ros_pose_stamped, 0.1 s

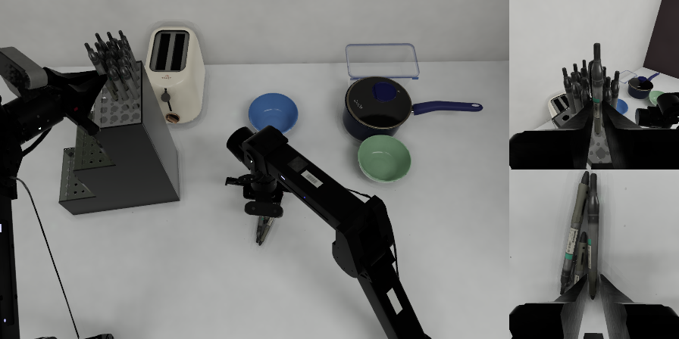R 361 -11 12, -4 0 -100, 16 99 -1, 15. L 413 253 403, 75 -62 -22, -64 -77 -1, 10. Camera 0 0 902, 44 1 -90, 0 -100 -1
right_pose: {position: {x: 0.3612, y: -0.0115, z: 0.0123}, orientation: {x: -0.083, y: -0.996, z: 0.002, w: 0.020}}
right_gripper: {position: 0.0152}
left_pose: {position: {x: 0.4130, y: 0.2528, z: 0.4031}, orientation: {x: 0.735, y: -0.268, z: 0.587, w: 0.208}}
left_gripper: {position: 0.0098}

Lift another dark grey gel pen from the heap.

right_pose: {position: {x: 0.3629, y: -0.0104, z: 0.0078}, orientation: {x: -0.083, y: -0.996, z: 0.002, w: 0.020}}
right_gripper: {position: 0.0000}
left_pose: {position: {x: 0.4089, y: 0.2551, z: 0.3996}, orientation: {x: 0.739, y: -0.264, z: 0.584, w: 0.207}}
left_gripper: {position: 0.0000}
